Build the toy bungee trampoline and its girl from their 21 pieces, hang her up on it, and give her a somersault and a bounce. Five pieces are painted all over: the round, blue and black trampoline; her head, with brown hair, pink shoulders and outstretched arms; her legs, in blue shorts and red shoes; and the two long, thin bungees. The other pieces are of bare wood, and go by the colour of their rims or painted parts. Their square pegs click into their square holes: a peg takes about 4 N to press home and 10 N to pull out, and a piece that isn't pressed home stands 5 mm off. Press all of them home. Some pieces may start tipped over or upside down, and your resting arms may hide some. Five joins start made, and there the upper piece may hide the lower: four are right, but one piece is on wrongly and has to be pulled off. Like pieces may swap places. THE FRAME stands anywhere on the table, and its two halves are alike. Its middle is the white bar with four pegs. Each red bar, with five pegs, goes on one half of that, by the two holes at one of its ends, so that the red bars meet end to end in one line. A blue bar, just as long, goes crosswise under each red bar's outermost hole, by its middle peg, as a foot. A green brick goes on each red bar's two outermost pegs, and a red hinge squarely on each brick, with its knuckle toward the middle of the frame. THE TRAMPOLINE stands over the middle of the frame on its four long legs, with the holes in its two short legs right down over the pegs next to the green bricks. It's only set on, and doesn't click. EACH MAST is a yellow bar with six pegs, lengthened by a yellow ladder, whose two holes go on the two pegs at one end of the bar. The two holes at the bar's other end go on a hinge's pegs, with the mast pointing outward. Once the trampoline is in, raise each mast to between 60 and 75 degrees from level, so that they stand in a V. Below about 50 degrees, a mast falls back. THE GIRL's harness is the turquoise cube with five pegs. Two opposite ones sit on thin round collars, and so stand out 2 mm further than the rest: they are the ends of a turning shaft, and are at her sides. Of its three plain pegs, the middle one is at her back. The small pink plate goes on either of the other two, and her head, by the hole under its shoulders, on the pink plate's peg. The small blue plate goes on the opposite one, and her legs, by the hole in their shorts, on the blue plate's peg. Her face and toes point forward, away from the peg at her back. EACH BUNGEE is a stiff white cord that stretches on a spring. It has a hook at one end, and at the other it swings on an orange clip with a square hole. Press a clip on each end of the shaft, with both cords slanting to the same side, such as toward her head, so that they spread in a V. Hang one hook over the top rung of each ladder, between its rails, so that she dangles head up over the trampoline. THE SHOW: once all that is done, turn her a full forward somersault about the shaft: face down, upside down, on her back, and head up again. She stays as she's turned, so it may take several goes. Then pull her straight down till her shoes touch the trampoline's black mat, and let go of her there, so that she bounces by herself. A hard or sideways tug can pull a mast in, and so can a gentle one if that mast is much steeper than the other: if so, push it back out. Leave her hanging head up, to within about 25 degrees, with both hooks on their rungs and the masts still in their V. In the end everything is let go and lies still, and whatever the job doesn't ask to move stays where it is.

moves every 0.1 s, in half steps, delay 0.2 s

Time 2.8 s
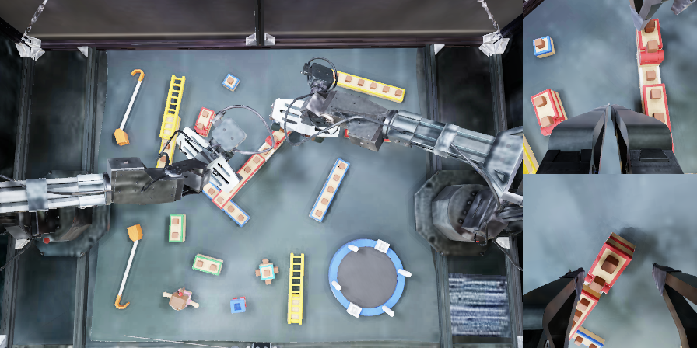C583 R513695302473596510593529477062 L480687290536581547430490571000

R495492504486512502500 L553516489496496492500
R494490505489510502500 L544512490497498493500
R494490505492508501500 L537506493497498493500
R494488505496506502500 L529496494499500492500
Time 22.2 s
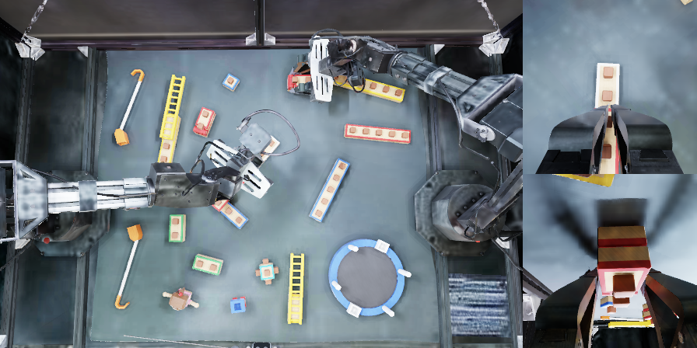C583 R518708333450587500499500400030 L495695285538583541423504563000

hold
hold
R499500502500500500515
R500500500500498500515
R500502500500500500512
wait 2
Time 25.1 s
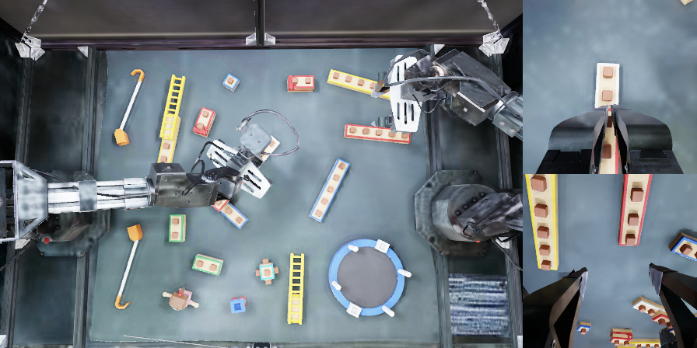C583 R563685307484599500493498400056 L495695285538583541423504563000

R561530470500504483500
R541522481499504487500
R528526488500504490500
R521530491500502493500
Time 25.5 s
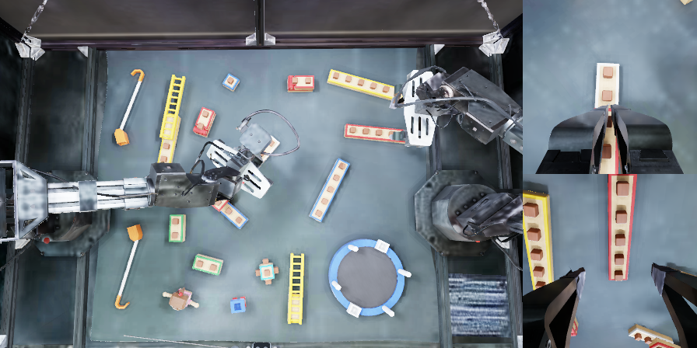C583 R573689302494600500490499401060 L495695285538583541423504563000

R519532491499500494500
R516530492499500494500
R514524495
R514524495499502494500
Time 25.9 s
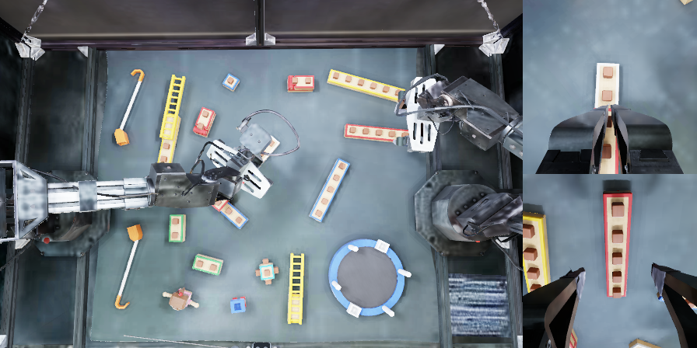C583 R576692300497600501489500401060 L495695285538583541423504563000

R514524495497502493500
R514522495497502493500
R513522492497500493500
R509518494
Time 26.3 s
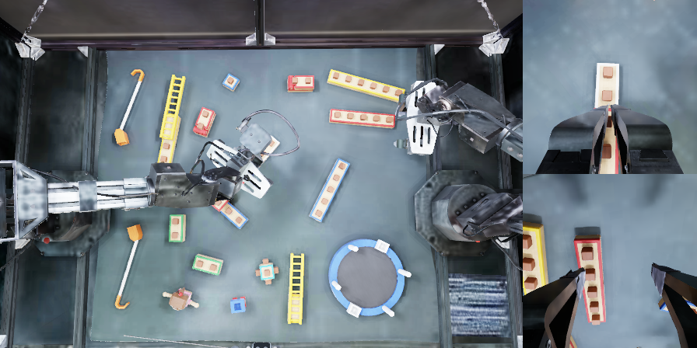C583 R578695300498600501488501401060 L495695285538583541423504563000

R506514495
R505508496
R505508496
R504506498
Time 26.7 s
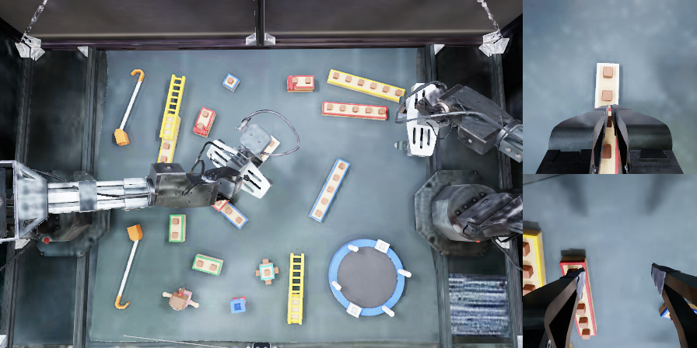C583 R579697299499600501488501401060 L495695285538583541423504563000

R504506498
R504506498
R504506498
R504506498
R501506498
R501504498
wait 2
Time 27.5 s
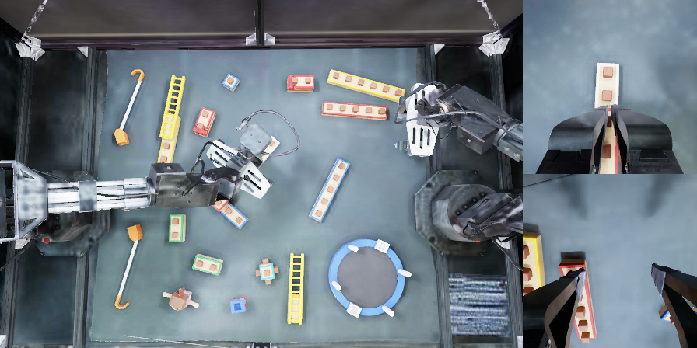C583 R579698299500600501488501401060 L495695285538583541423504563000

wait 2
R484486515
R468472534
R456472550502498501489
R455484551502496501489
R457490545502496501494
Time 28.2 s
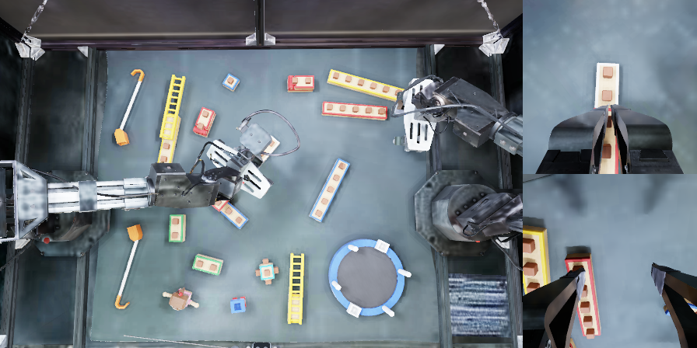C583 R578697301501600500487500401060 L495695285538583541423504563000

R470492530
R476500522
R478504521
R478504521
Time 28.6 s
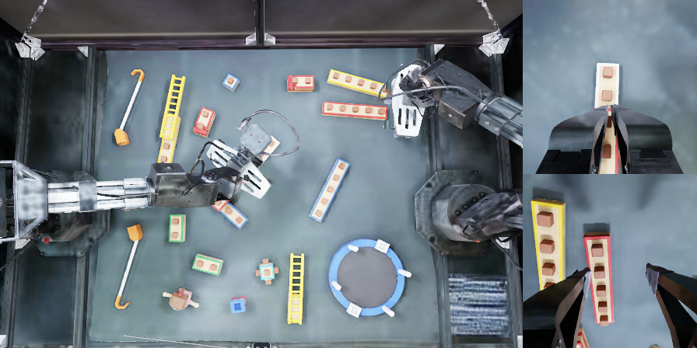C583 R572696309502600499488499401050 L495695285538583541423504563000

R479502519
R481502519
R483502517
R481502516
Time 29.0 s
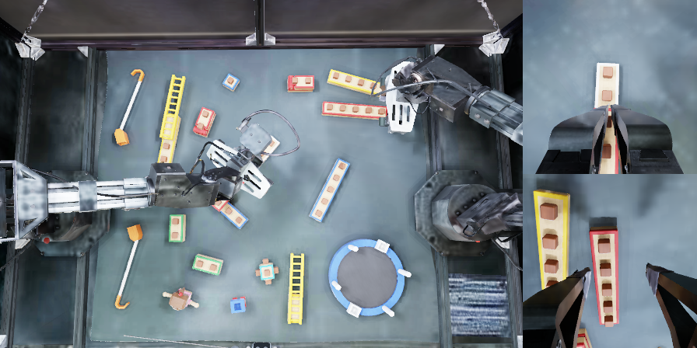C583 R570698311502600499489499401050 L495695285538583541423504563000

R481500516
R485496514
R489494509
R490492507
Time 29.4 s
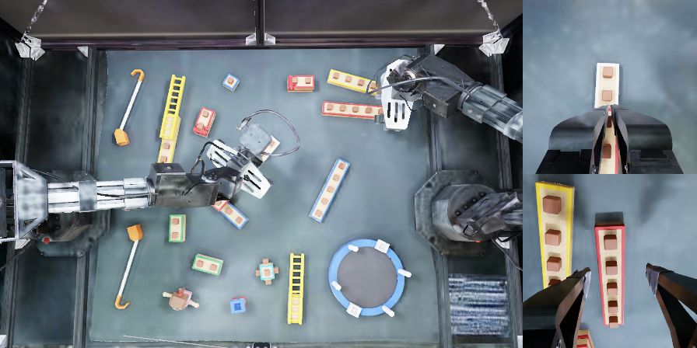C583 R568699313502600499489499401050 L495695285538583541423504563000

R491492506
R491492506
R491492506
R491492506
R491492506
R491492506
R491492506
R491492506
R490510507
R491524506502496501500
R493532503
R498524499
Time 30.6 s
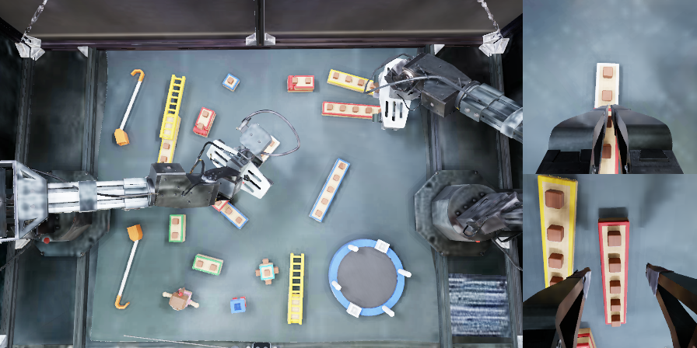C583 R567700314501600500489500401050 L495695285538583541423504563000

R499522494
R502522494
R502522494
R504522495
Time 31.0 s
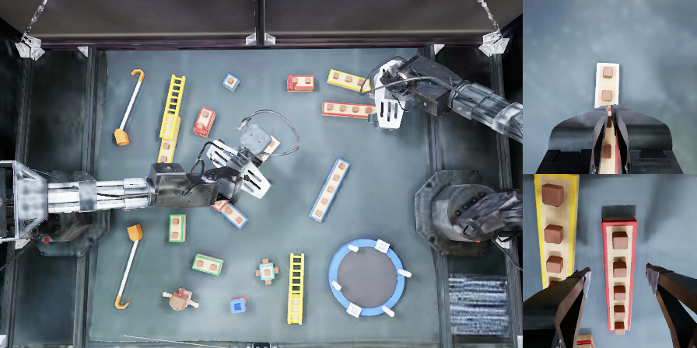C583 R566704315501600500490500401050 L495695285538583541423504563000

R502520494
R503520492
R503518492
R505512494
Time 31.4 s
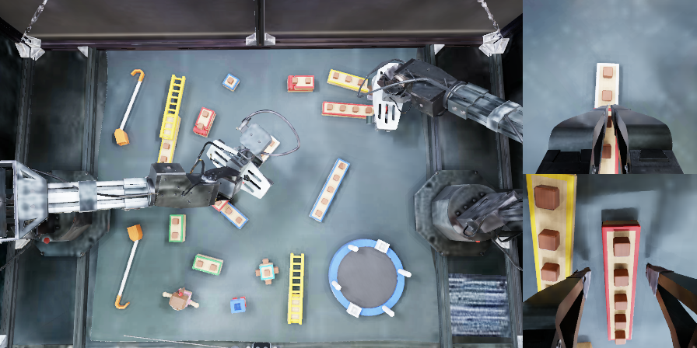C583 R566707315501600500490501401050 L495695285538583541423504563000

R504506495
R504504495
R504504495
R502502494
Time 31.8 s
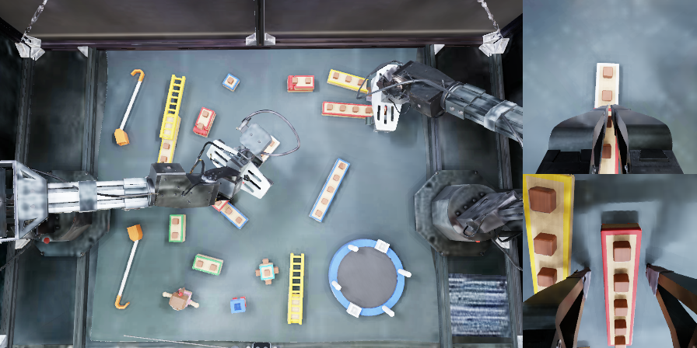C583 R566709315501600500490500401050 L495695285538583541423504563000

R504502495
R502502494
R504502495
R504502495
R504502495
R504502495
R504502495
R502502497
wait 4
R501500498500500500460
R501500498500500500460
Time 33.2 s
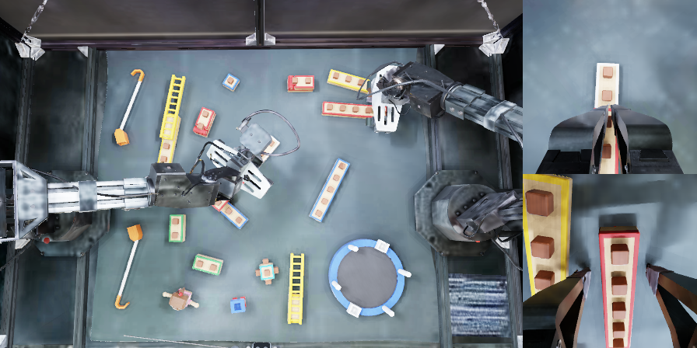C583 R566709314501600500490500400050 L495695285538583541423504563000

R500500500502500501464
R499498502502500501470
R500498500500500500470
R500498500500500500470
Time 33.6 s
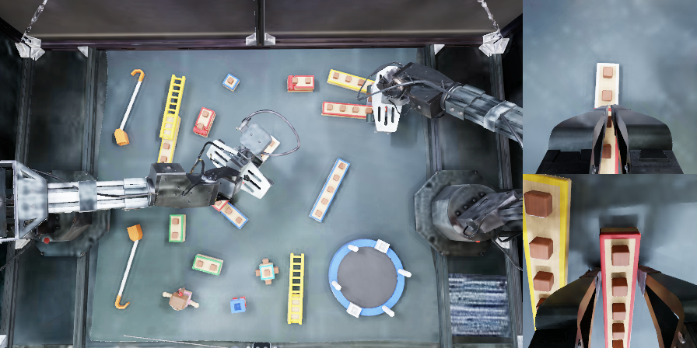C583 R567710314501600500490500400030 L495695285538583541423504563000

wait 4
R492476494500490500490
R487454488500478500490
R477452484502466501490
R473460483502460504490
R471470482502458504490
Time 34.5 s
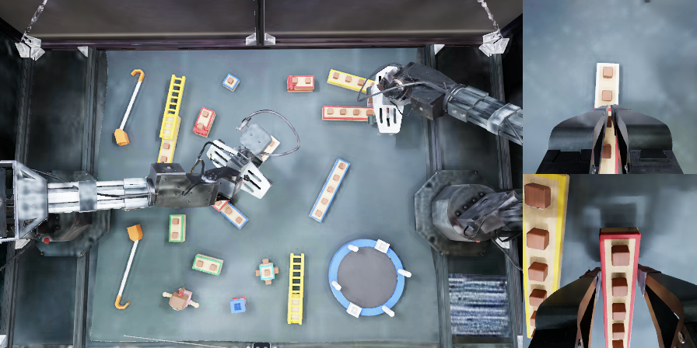C583 R566706312502600499499499400030 L495695285538583541423504563000

R471474482503460502490
R471476482503460502490
R470478480503458502490
R471478482503458502490
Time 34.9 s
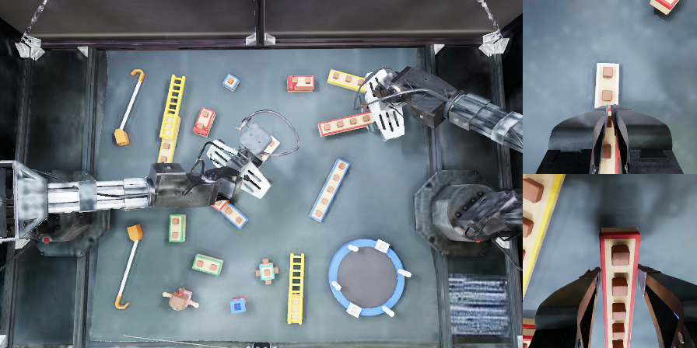C583 R562703307502600499525498403030 L495695285538583541423504563000

R472480480503458502490
R474480481504458505490
R474480481502458504490
R475480480503460502490
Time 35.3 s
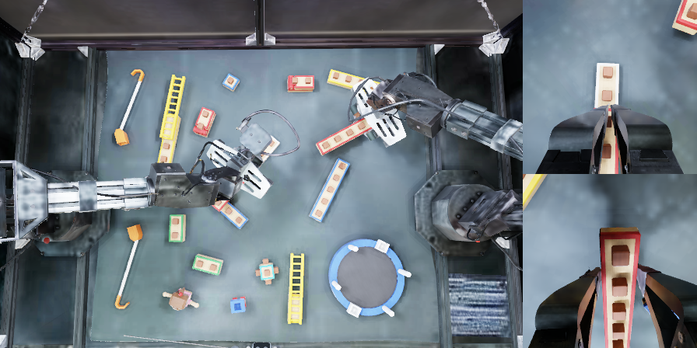C583 R559701303502600499547498412030 L495695285538583541423504563000

R476482478503460502490
R475482477502458504490
R476484478502458504490
R478484476503458502490
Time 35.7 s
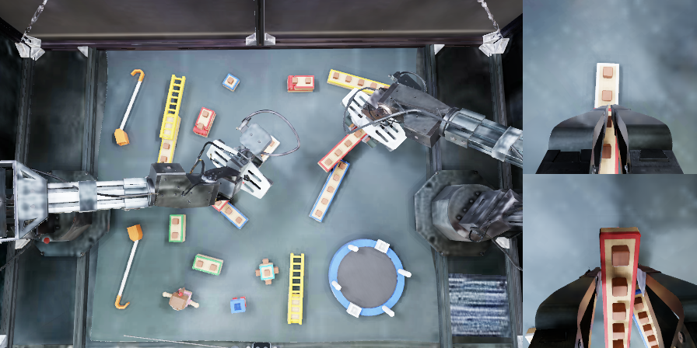C583 R556699299502600499568498427030 L495695285538583541423504563000

R479484475503460502490
R479486475502458501490
R482486474500458503490
R480486476502458504490
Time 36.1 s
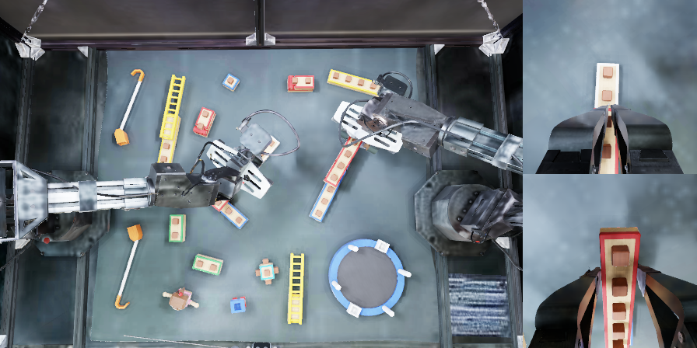C583 R552697294502600500587498451030 L495695285538583541423504563000

R480486476502460504490
R483488473502460501490
R486488472502458501490
R484488474502458504490
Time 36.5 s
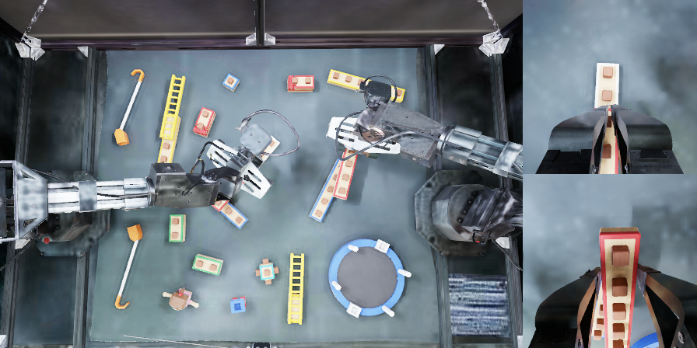C583 R550696289502600500597498476030 L495695285538583541423504563000

R483488475502458504490
R486490472500460503490
R487492471502458501490
R488492469500458503490
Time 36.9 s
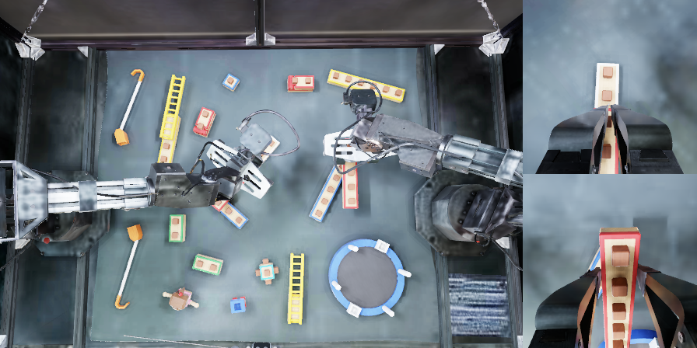C583 R548695285501600500600499499030 L495695285538583541423504563000

R490492470500458503490
R491492471500460503490
R491492471502460501490
R491494471502460501490
